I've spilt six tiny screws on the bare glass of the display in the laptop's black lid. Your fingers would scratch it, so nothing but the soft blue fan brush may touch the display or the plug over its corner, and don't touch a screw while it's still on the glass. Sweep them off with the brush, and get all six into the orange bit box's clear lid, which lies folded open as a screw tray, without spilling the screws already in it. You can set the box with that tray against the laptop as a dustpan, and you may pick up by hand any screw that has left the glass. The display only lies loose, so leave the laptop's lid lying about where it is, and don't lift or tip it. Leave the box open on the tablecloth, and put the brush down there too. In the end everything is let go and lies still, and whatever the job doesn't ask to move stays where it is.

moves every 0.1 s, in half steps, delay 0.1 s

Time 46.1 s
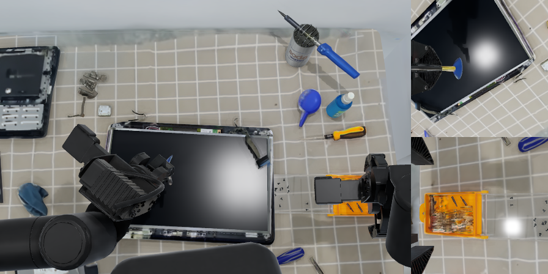C577 R585759276514599500500500600108e626652232 L480742286521594526559467573008e391687242

R533458491 L439520488521512528493
R518476496 L439524488521512528493
R506490503 L435524490521510530493
R498498504 L435530486521510530493
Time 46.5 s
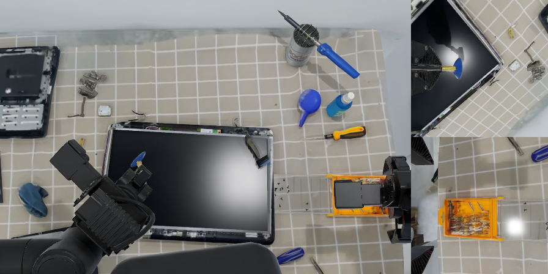C577 R590753274514599500500500600108e628643226 L467744286505591542571467562008e386684238

L435532488521510530493
L431536486519510530493
L431536488521510530493
L429536487521510530493
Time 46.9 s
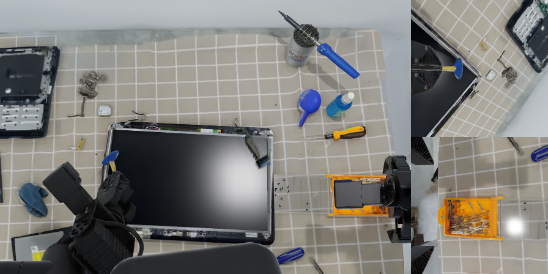C577 R590753274514599500500500600108e628643226 L454749285490581557581473552008e383683231

L429538487519510530493e485498446
L455526490510506517493e490500457
L453526492510504517493
L442522501520508524493
